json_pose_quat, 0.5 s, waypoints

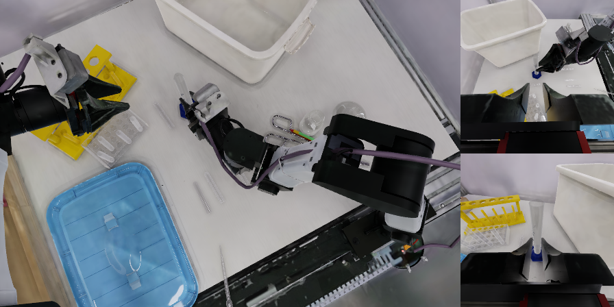R 425 -38 92, 98 19 -1, 19 -98 1, 19. L 434 77 213, 1 -94 -34, -100 -1 1, 33. Camera 156 9 757, 18 -10 -98, -47 -88 1
{"right": {"position": [0.425, -0.038, 0.092], "rotation": [0.062, -0.708, -0.072, -0.700], "gripper": 0.019}, "left": {"position": [0.434, 0.077, 0.213], "rotation": [0.406, 0.585, -0.575, 0.404], "gripper": 0.033}}

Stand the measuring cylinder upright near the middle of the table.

{"right": {"position": [0.428, -0.038, 0.092], "rotation": [0.063, -0.702, -0.067, -0.707], "gripper": 0.000}, "left": {"position": [0.435, 0.077, 0.214], "rotation": [0.403, 0.586, -0.576, 0.403], "gripper": 0.034}}
